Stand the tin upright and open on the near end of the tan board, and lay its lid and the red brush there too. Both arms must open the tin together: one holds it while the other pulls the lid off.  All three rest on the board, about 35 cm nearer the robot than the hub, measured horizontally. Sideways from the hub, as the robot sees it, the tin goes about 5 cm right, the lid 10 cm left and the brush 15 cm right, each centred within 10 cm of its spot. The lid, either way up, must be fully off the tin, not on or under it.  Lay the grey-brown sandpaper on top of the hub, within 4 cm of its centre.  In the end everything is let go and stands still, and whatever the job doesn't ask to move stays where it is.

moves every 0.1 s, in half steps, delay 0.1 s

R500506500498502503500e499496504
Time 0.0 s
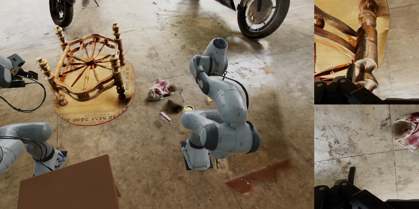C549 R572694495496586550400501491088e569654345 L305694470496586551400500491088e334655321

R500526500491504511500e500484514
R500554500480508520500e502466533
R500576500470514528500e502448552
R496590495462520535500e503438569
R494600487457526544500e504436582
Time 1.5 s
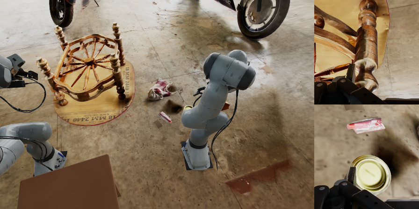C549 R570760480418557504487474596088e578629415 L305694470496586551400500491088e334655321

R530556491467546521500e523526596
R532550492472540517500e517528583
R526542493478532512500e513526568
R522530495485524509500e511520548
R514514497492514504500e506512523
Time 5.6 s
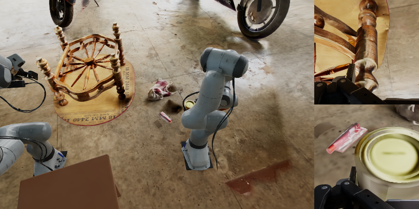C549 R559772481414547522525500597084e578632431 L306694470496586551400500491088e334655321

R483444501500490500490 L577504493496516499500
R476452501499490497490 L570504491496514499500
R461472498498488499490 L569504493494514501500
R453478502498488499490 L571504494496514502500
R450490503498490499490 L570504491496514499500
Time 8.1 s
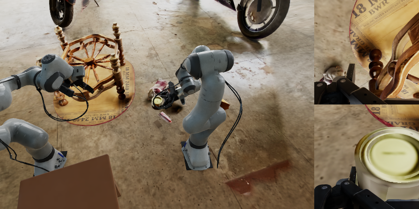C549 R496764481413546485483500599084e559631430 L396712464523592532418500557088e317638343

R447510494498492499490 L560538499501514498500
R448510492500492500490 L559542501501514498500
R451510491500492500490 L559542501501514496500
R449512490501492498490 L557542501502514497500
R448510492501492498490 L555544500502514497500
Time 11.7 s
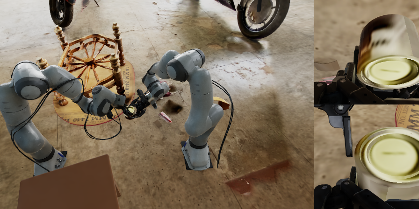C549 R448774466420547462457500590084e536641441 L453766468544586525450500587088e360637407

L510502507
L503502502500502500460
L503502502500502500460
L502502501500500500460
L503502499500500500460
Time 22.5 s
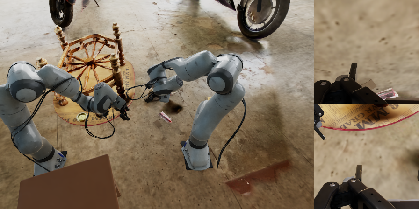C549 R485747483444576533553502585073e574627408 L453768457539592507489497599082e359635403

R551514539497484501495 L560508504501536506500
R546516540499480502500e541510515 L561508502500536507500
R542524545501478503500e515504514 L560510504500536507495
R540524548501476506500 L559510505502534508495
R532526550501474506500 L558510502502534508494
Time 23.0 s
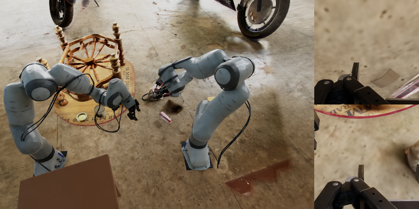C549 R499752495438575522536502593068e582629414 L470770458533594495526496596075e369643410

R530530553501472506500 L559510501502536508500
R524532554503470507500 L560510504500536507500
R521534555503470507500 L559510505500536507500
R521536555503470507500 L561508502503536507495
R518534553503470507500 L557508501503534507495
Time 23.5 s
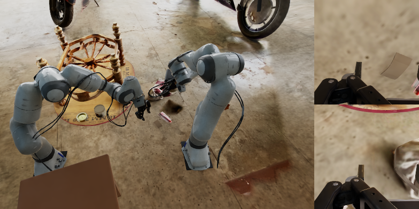C549 R505759507430571508513501599068e568629422 L483772458525596488554496584071e377651416

R510522533501482506500 L536506500499520504500
R508516524499488504500 L531504504499518504500
R510512518501486506500 L532504502501522506500
R514516526499486504500 L539504499501522506500
R505514515499492502500e474518528 L525504502501512503500
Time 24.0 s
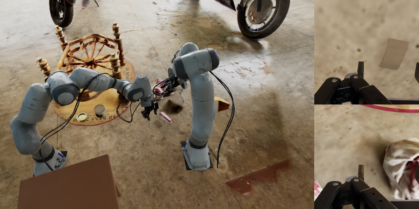C549 R509764516426567496495500600068e545635433 L495774457517597485573498569067e385661419

R496504502e503502507 L515502503499510502495
R502498497 L513502502499512502495
R503500495 L521504502499510502500
R501502496 L518504502501508503500
R501502496 L514500500501510503500
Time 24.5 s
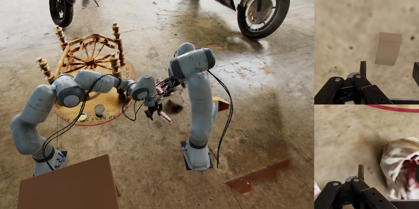C549 R508765517426567496494500600068e542637436 L498775458515598483578499563062e388667421

L514500500501510503500
L515502503499508502500
L511502502499506502500
L504500501
hold
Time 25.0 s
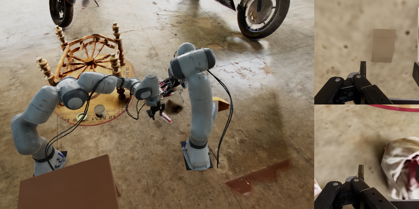C549 R509765517426567495494500600068e542637436 L501775458512598483582500557062e391672421

hold
hold
L501528496
L502556494
L507574493
L509568494
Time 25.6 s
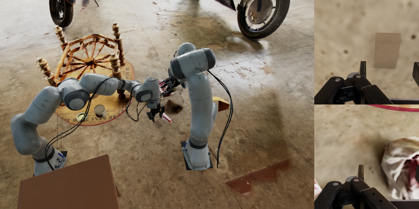C549 R509765516426567495494500600068e542636436 L501785457511598482582501557062e392675422

L508542496
L505526496
L503510499501500498460
L503504499501500498460
L500504500500500500460
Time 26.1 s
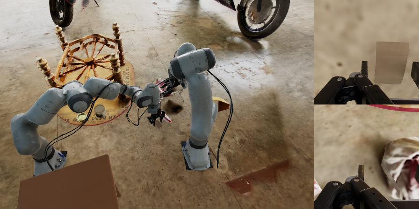C549 R509765516426567495494500600068e542636436 L502792456512598483582500557048e394679423

L500502500500500500460
L502500501500500500462
L500500500500500500463
L500472500500500500463
L500442500500500500463
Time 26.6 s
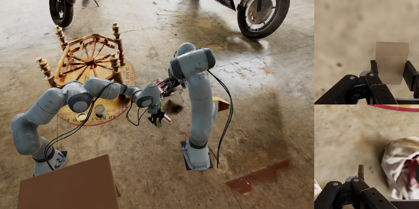C549 R509765516426567495494500600068e542636436 L503791456512598483582500557037e394678422

L494420501500498500490
L487426501499496502490
R508500506501502484500 L470444506499488502490
R515498510500504467500 L459450511500482500490
R509492508500504460500 L445452514500478500490
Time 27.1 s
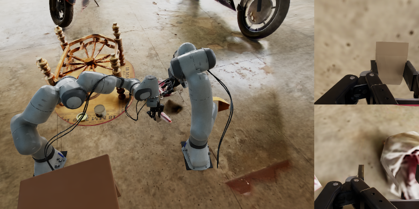C549 R510765517431573496495500600068e543636434 L499774457512598483579501562037e389668421

R512496503499506461500 L442458515500476500490
R519502500498508463500 L444462516500476500490
R516500498498508463500 L444460516501476498490
R512498493495508463500 L444458516501476498490
R514502493495510463500 L442460515501476498490
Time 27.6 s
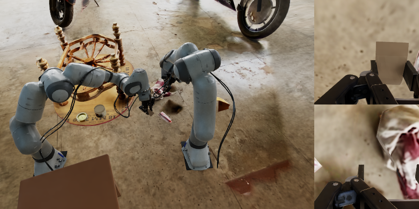C549 R514765518464593499502502600068e545632426 L484761462516598487561500579037e377652417

R515502488495512463500 L444462516500476500490
R513504484495514463500 L444460516500476500490
R512506479493516464500 L445458514500476500490
R511506476493516464500 L442458515501476498490
R508504469491518466500e452514475 L444460516501476498490
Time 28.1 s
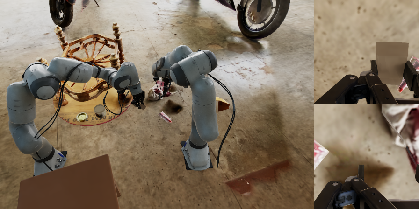C549 R516766514492600496515505599068e540633421 L471752467518598491544500590037e367642412

R504506462492522468500e450516474 L444460516500476500490
R504508454490524472500 L446460517498476499490
R501510451490526472500 L444458516498476499490
R494512443490528475500 L442458515500476500490
R493514438491528477500 L443460513500476500490
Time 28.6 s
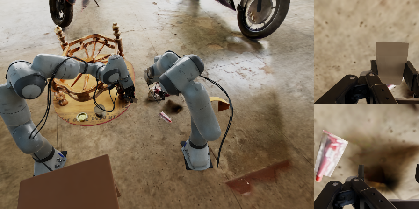C549 R517769500519597485540506591068e526638414 L455739472520598495521500598037e355634405

R494514436492530480500 L444460516500476500490
R491514437492530480500 L441460516500478500490
R493508464495516489500 L467476507500488500490
R494508470497514491500 L471480505500488500490
R497506465495520489500 L470482509500484500490
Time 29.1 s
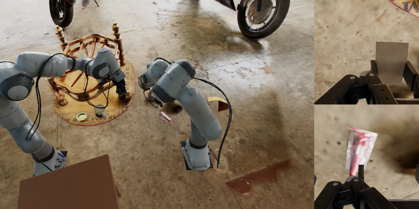C549 R515773487527593474560505580068e518642409 L445731475521598499504501600037e347630399

R496510459494518487500 L462474514500484500490
R494506480498510492500 L476482503500492500490
R494504484499508494500 L485492505500494500490
R496502481496510495500 L484492506500492500490
R494504480496510495500e470524480 L480488508500492500490
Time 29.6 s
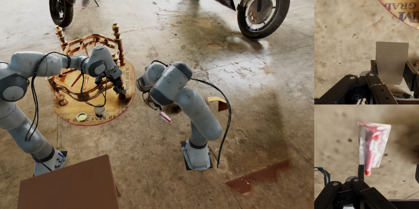C549 R515774479531589467569502572068e515644407 L439727478521598501495500600037e344629396

R495504485499508494500e465528477 L482488505500494500490
R496502488499506494500 L486492503500494500490
R495500485498506496500 L485492505
R497500491497506498500 L484492502500494500490
R495502489498506496500e477522485 L485492505500494500490
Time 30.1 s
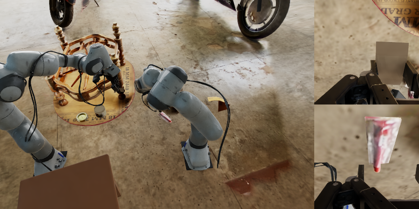C549 R515775476533587464573501568068e511648404 L435725479521598502490500599037e342629395

R496502492e474526478 L490496501
L496498499
hold
R499496502
hold
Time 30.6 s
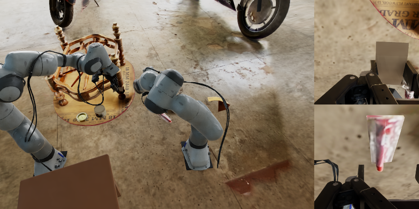C549 R514776475534586463575500567068e508651402 L434724480521598502489500599037e341628394

hold
hold
hold
hold
hold
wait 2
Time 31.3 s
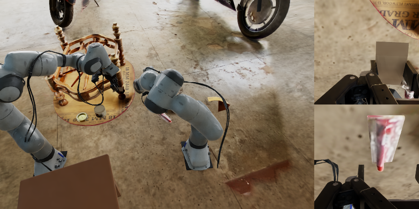C549 R514776475534586463575500567068e507651402 L434724480521598502488500599037e340628394

hold
R506526492 L478486512500488500490
R510552481500498500500 L455472525500478500490
R520570477 L440464532502476501490
R519564479 L446468531500476500490
R512542486e481524497 L452476533500474500490
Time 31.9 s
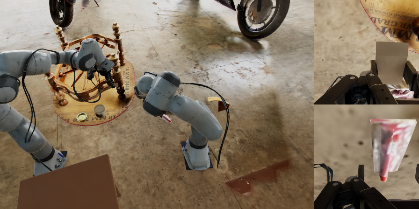C549 R517787470534586463574500567068e504655401 L424717486520598506471500596037e337627391

R508528491e484518495 L449478538499474502490
R504514498502498501460 L449478541499476502490
R502506497500498500460 L453478543500476500490
R500500500499500502460 L453482546500474500490
R499500497499502502460 L453484546502476501490
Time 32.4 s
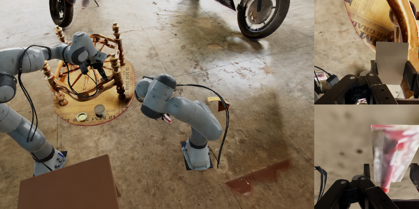C549 R518791469534586463573500568046e502658401 L410712497518598511448501585037e334627391

R498500499500502500460 L455486550501476503490
R498500499500500500463 L456490552499476502490
R500472500500500500464 L460494557500476500490
R500442500500500500464 L460496557500476500490
R497420498500496500490e533468462 L463498557500476500490
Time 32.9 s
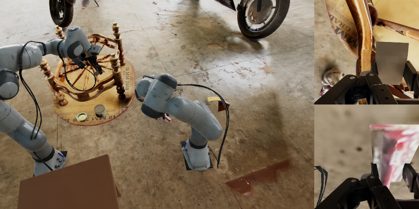C549 R518785470534587463574500568037e504656399 L398709510515598515430500571037e335628394

R493424496500492500490e527476455 L464500558500478500490
R482444498501478498490 L465502561499478502490
R474456502501466498490 L464502562499476502490
R466470504501462498490 L466500562500476500490
R466476504498462499490 L466500559500478500490
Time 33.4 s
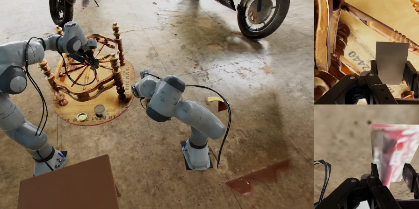C549 R513772470540587471559500581037e510651391 L389710524512598517417500556037e337629402

R467482507498462499490 L463500560500478500490
R464486507500464500490 L465502561499478502490
R461490505502462501490 L465502561499478502490
R461492505500462500490 L465502561500478500490
R461494505501462498490 L462504561500478500490
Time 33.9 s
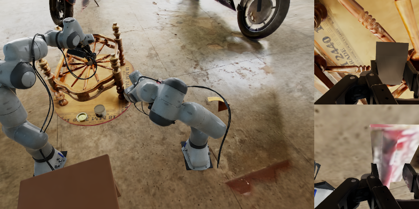C549 R502768471548587489522500597037e512650385 L378710541507598520406500534037e340633413

R461496508500462500490 L465506561500478500490
R460498507500462500490 L470514560498482499490
R460500507500464500490 L471524558498486499490
R457500507501462498490 L471536555498490499490
R460500507500464500490 L478538548500492500490
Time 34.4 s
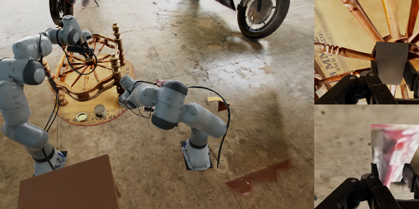C549 R491768473550587506486501599037e513650381 L369715555504598520402500519037e342639423

R476500503502480501490 L492524531
R482500505500484500490e499504490 L493522524
R482500505500480500490 L493522522
R479500503503480499490 L491530525
R484500502501484498490 L495526523
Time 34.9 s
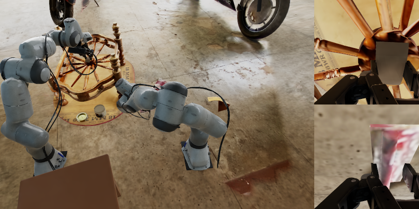C549 R484768474547587517466500594037e514651379 L366722561503598520401500517037e343643429

R492500504500492500490 L498512513
R491500506500492500490 L499510509
R487500506500488500490 L499512509
R484500502500486500490 L499516509
R486500503500486500490 L498516511
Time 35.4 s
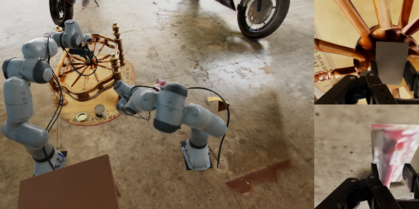C549 R481768475545587521457501590037e514651378 L365725563503598520401499517037e343645432

R487500501500488500490 L499514509
R489500502502488501490 L499514509
R493500500502494501490 L500510507
L502504504
L502500504
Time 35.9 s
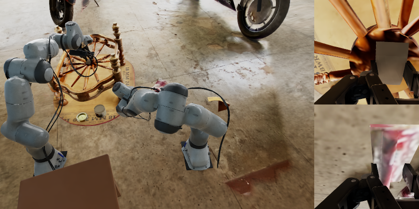C549 R478768475543587525450500586037e515651377 L364728564503598520401499517037e344646433

hold
hold
hold
hold
hold
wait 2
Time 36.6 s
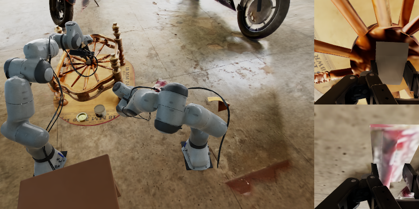C549 R479768475543587525450500587037e515651377 L365728565504598521402500517037e343646434

hold
R482500502500482500490 L500500500500500500519
R462500506500466500490 L500498500500500500519
R453502505500462500490 L500498500500500500519
R460504507501464498490 L500498500500500500512
R458504509500462500490
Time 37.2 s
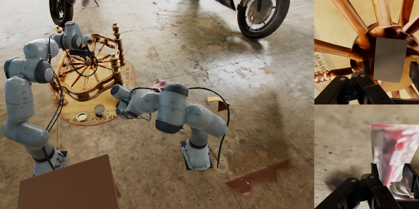C549 R470768476536586535429500570037e516650377 L365727565504598521402500517056e343646433

R458504509500462500490
R460504510499462502490 L499478497
R462506511500462500490 L501454496
R462508511500462500490 L498440492500500500509
R460508510500462500490 L497444491499500502509
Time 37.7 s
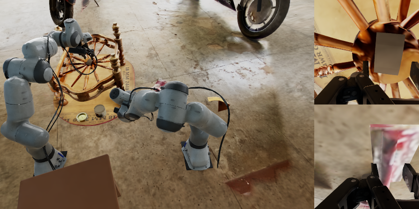C549 R459768478521586546409501541037e516649379 L365719564504598521402501518059e343645432

R460508510499462502490 L495452489499500502518
R462506511499462502490 L498450489499498502511
R462508514499462502490 L497446486500498500520
R461510512500462500490 L497448486500500500511
R461510512500462500490 L498472492500500500510
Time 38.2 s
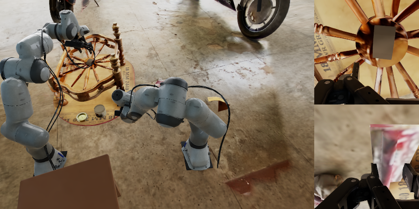C549 R448769481503587550400501506037e515647385 L364706562504598521402501518087e342643429

R461510512500462500490 L497492498
R460510514499462502490 L499506502
R460510514499462502490
R460512514500462500490
R460512514500462500490
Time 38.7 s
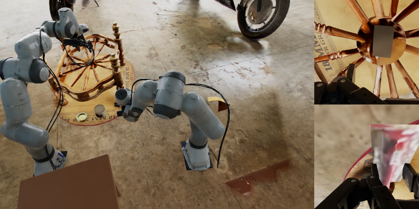C549 R437771484486587548405501470037e514647396 L364705561504598520402501518088e342642429

R458514516499462502490
R460514517499462502490
R461514515500462500490
R460516514498462499490
R454522515497464501490
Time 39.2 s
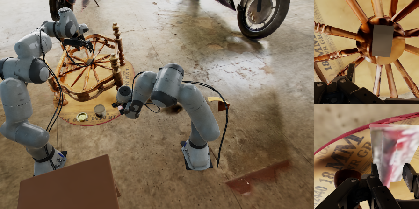C549 R426774488470587540421501439037e512648411 L364705561504598520402500517088e342642429

R451526523499466502490
R468524512500480500490
R473530504498492499490
R473526501498494499490
R475528510
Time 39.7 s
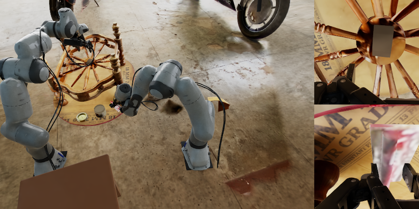C549 R417779491463587533433500426037e511651424 L364705561504598520402500517088e342642429

R481526514500496500490
R487516501
R490516501
R495518504
R493522503
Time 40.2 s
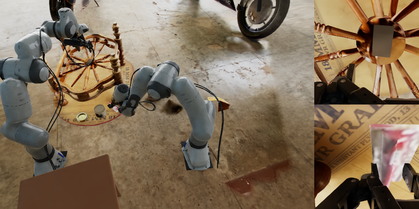C549 R414782493463587533434500425037e508655427 L364705561504598520402500517088e342642429

R493520503
R493518503
R494518501
R496514499
R500508500
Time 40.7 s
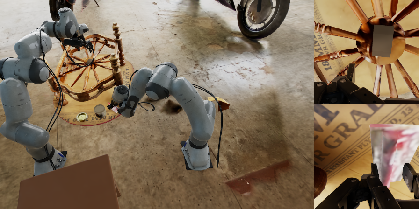C549 R413785494463587533434500425037e506658428 L364705561504598520402500517088e342642429

R500506500
R501506498
R501506498
R501508498
R501506498
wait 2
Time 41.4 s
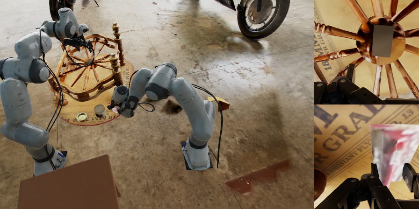C549 R413786494463587533434500425037e506658429 L364705561504598520402500517088e342642429

hold
hold
R500500500500500500520
R500498500500500500520
R500498500500500500520
R500498500500500500512
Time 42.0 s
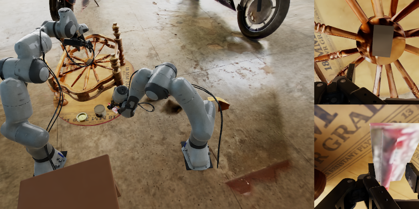C549 R413786494463587533434500425053e506658428 L364705561504598520402500517088e342642429

hold
hold
R506470494
R511442491
R521426483501500498517
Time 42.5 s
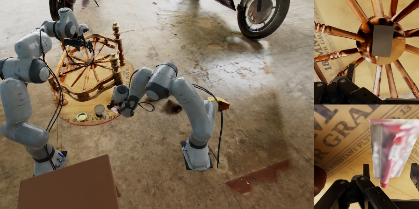C549 R413780493462586533434499425056e509655427 L364705561504598520402500517088e342642429

R529436478501500498517
R531446475500500500529
R530442477500500500520
R519464489501500498512
R508492496
